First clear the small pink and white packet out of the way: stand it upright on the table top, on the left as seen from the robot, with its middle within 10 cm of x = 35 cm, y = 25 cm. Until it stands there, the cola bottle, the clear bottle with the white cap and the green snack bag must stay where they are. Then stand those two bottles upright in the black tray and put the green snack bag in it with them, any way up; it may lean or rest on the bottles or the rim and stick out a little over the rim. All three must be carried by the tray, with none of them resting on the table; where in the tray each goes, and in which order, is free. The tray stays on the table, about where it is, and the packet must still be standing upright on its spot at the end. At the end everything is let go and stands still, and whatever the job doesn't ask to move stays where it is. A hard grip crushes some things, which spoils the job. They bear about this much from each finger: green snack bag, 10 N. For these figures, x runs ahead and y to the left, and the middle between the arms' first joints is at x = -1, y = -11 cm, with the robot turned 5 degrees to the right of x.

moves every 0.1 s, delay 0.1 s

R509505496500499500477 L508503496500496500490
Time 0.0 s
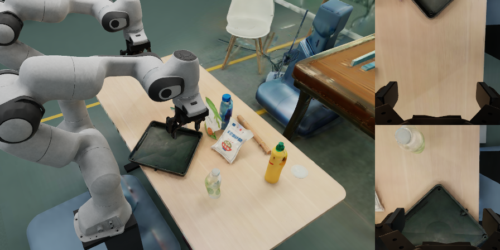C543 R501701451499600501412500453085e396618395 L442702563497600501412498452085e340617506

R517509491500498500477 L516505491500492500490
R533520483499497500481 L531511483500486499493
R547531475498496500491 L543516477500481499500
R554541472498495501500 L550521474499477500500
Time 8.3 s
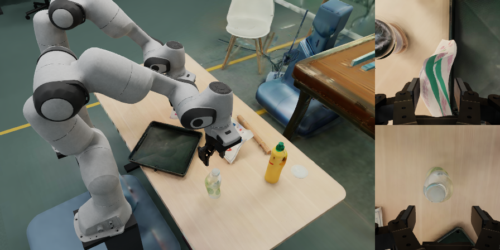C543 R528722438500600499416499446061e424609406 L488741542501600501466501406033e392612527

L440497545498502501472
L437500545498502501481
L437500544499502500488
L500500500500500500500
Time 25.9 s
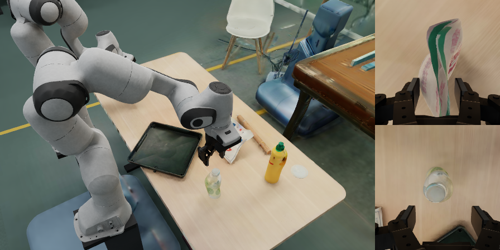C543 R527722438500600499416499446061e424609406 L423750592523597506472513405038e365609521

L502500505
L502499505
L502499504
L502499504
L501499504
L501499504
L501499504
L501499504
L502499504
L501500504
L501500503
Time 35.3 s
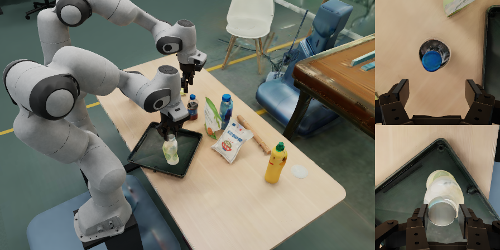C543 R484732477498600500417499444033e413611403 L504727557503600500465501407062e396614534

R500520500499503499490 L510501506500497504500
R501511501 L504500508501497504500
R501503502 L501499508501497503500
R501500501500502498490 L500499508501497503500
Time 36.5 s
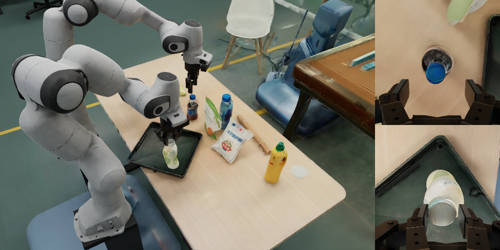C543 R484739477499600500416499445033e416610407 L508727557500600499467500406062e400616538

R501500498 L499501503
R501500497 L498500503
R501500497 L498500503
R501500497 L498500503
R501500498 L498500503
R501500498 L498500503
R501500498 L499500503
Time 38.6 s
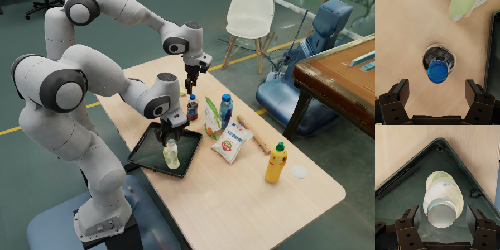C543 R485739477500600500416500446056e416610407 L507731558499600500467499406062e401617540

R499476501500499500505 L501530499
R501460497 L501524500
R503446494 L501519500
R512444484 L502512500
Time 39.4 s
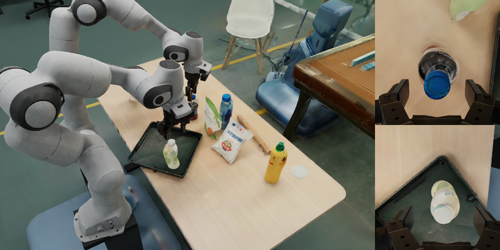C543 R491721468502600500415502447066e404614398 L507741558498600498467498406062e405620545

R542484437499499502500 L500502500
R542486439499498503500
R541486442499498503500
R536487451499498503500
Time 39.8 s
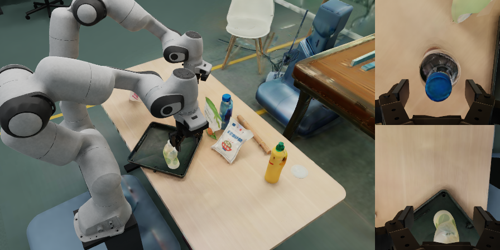C543 R504717449502600500415502447066e402615397 L508741558499600499467499406062e405621545

R532489458499498503500
R525492469498498503500 L498499500
R520494477498498504500 L498498500
R514496486498498504500 L499497500
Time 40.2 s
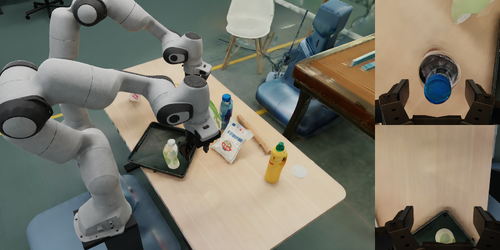C543 R512714437503600501415503447066e402615398 L508742558500600499467499406062e405621544

R509497493498498504500 L499497500
R506497496498499504500 L499498500
R504497497498499504500 L499498501
R504497497498499503500 L499498501
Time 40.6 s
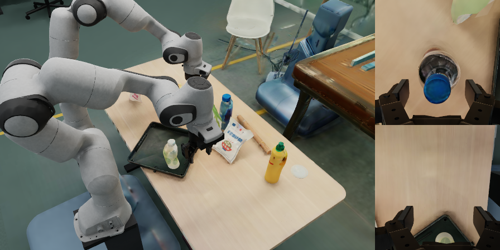C543 R514714435503600501415503447066e404614398 L508742558500600499467499406062e405620544

R504497497498499503500 L499498501
R504497497499499503500 L499498501
R504497497499499503500 L499498500
R504497497499499503500 L499498500
R504497497499499503500
R504497497499499503500
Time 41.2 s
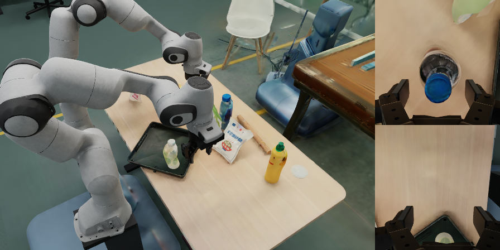C543 R514714435502600501415502447066e404614398 L508741558500600500467500406062e405620544

R504498498499499503500
R503499500
R502500502
R500501502
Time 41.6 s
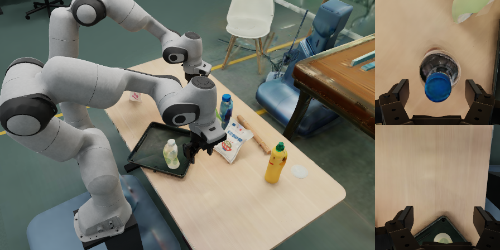C543 R515713433500600500415500447066e406613399 L508741558500600500467500406062e405620544

R499500503
R499500503
R499500503
R499500503
R499500503
R499500503
R499500502
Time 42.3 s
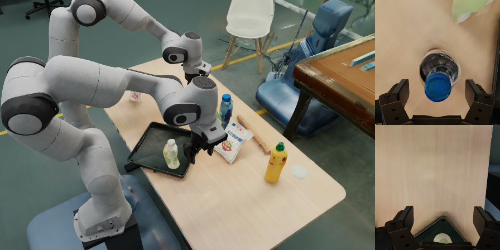C543 R515714433500600500416500446066e406613399 L508741558500600500467500406062e405620544

R499500502
hold
hold
hold
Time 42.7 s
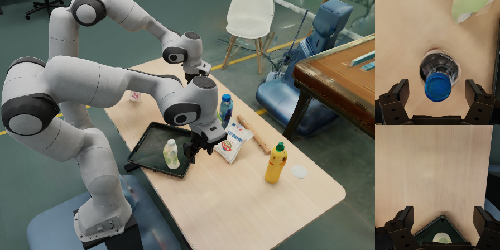C543 R515714434500600500416500446066e407613399 L508741558500600500467500406062e405620544

L499500500500500501460
L499499500500500501460
L499499500500500501460
L500499500500500500460
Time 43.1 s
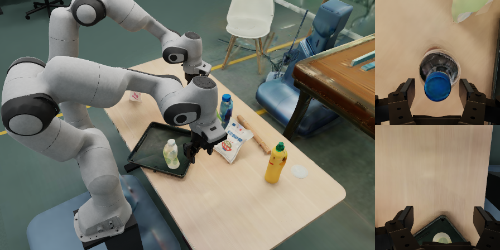C543 R515714434500600500416499446066e407613399 L508741558500600500467500406044e405620544

L500498500500500500460
L500498500500500500469
L500488500500500500471
L500479500500500500471
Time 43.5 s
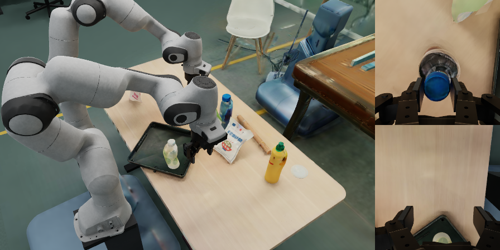C543 R515714434500600500416499446066e407613399 L508741558500600500467500406029e405620543

L498465496500500500471
L496454492
L489455481
L483461473
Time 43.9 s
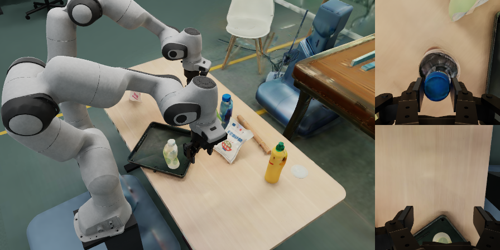C543 R515714434500600500416499446066e407613399 L507734557499600500469500405029e401618540

L471475460
L461487450
L454494444
L452495442
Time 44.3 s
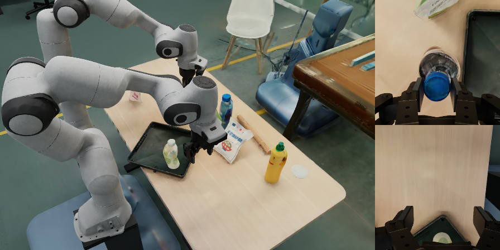C543 R515714434500600500416499446066e407613399 L500728544499600499469498405029e394613530

L453494442502502498490
L455493443502502497490
L456493444502502496490
L457494445502502496490
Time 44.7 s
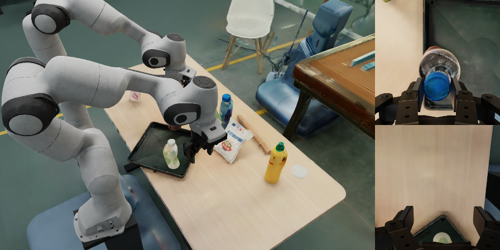C543 R515714434500600500416499446066e407613399 L486728524496600498469497405029e382610516

L457494445502502496490
L458494444502501496490
L459494445502500497490
L460494446502500497490
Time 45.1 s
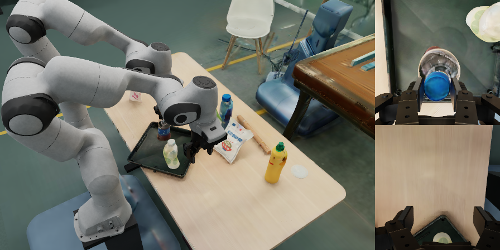C543 R515714434500600500416499446066e407613398 L473728506498600498467497406029e368611504

L464496452502500498490
L468499457
L476510467
L482520474
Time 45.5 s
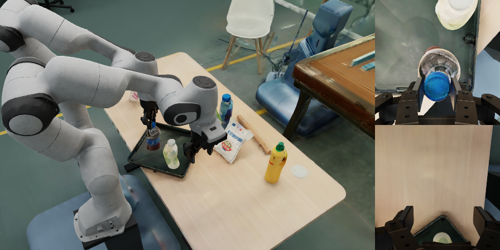C543 R515714434500600500416499446066e407613398 L462728492498600500467499406029e356614499

L491527484
L498530490
L503526493
L506522493
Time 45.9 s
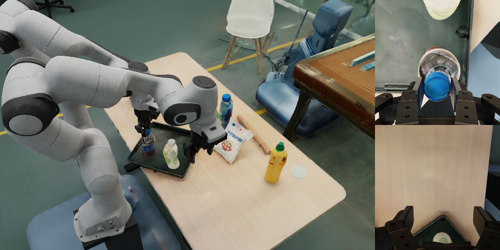C543 R515714434500600500416499446066e407613398 L457735488499600502467501406029e354614497

L508514493
L509508493
L509503494
L508501494
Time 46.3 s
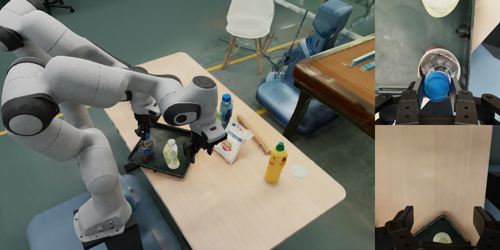C543 R515714434500600500416499446066e407613398 L456740488498600501467500406029e358613499

L508500494
L508499494
L508499494
L508499494
L508499494
L508499494
L507500494
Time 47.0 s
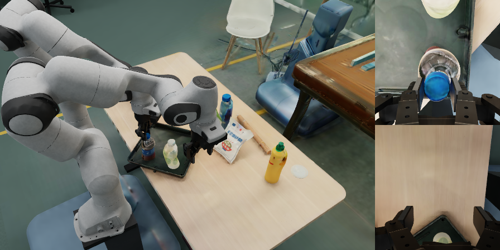C543 R515714434500600500416499446066e407613398 L457740488499600501467501406029e359613499

L506500495
L504500496
L503500497
L503499497
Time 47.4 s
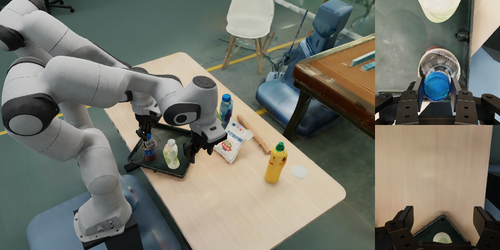C543 R515714434500600500416499446066e407613398 L458740487500600501467501406029e359613499

L503499497
L502499497
L502499498
L502499498
L502499498
L502499498
L502499498
L502500498
L501500498
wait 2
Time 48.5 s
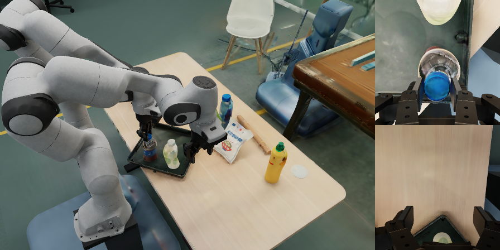C543 R515714434500600500416499446066e407613398 L458740486500600500467500406029e360613499

hold
hold
L500500500500500500533
L500499500500500500533
L500499500500500500533
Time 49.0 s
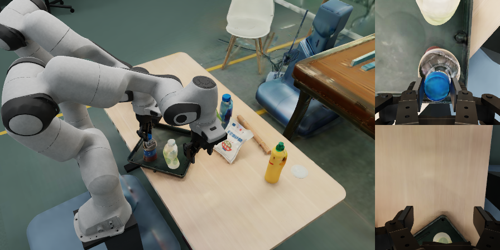C543 R515714434500600500416499446066e407613398 L458740486500600500467500406033e360613499

L499499500500500500525
L498490501500500500516
L497480502500500500507
L497466508
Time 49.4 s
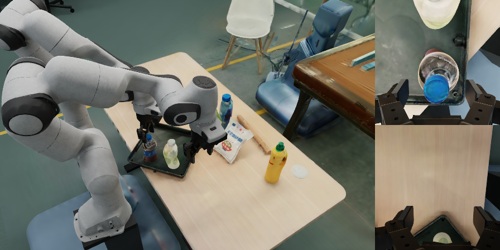C543 R515714434500600500416499446066e407613398 L460739485500600499467499405062e359613499

L496455513
L497458526501505501500
L497465536501508500500
L499482553502513501500
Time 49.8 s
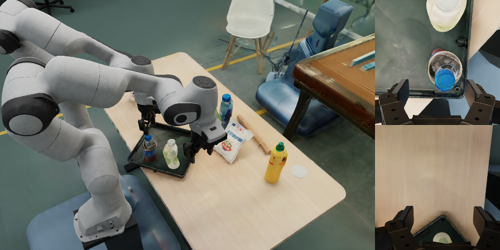C543 R515714434500600500416499446066e407613398 L462728489501600498468499405062e354614497

L500496567502517502500
L501508577502519502500
L502514581501520503500
L505519581501521502500
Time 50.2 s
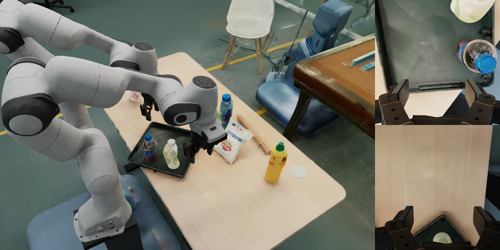C543 R515714434500600500416499446066e407613398 L464724507502600500455501411062e354614499

L507521579500521502500
L508523577500521502500
L508525575500522502500
L510526574500522502500
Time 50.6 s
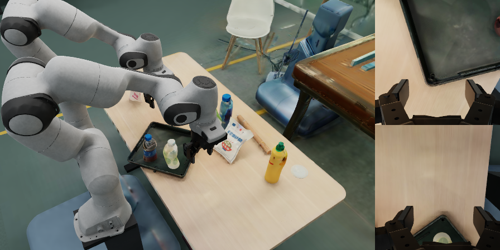C543 R515714434500600500416499446066e407613398 L467728532502600500440501420062e363611505

L512527573499522502500
L514529572499522503500
L514531572499522503500
L515534572499522502500
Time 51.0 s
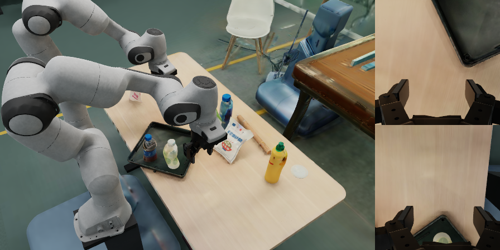C543 R515714434500600500416499446066e407613398 L470734554501600501426502433062e375610516

L515535572499522502500
L515537572499522502500
L515538572499522502500
L516539571499522502500
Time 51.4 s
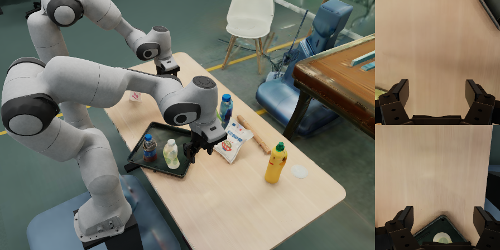C543 R515714434500600500416500446066e407613398 L474742576501600501414501448062e387612531

L515540570499522502500
L515539565500518502500
L514538561500515502500
L512534554500511502500
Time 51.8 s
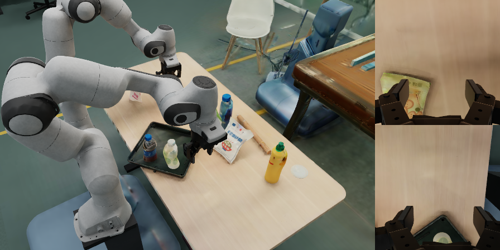C543 R515714434500600500416499446066e407613398 L477751596501600500407501463062e396618547

L511531548500508502500
L509526541500506502500
L507523535500505502500
L504519527500505502500
